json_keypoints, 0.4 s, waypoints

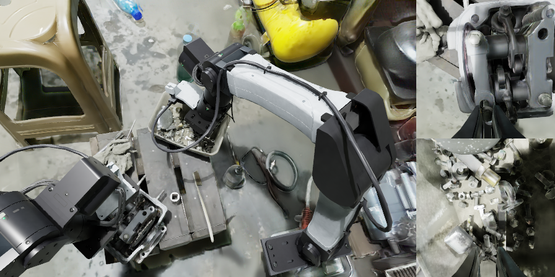R 317 -109 61, -8 19 -98, 68 -71 -19, 16. L 142 120 126, 11 -17 -98, -80 -60 1, 10. Camera 57 -2 716, 33 -18 -93, -21 -97 11
{"right": {"points": [326.5, -132.3, 178.4, 305.3, -96.5, 64.4, 329.7, -122.0, 57.5]}, "left": {"points": [129.1, 140.6, 243.5, 130.1, 111.3, 126.1, 154.4, 129.5, 125.7]}}

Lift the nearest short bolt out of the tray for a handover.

{"right": {"points": [326.7, -132.2, 178.2, 305.4, -96.5, 64.2, 330.0, -122.2, 57.3]}, "left": {"points": [128.7, 142.6, 234.3, 133.5, 115.7, 117.0, 149.5, 127.7, 116.6]}}
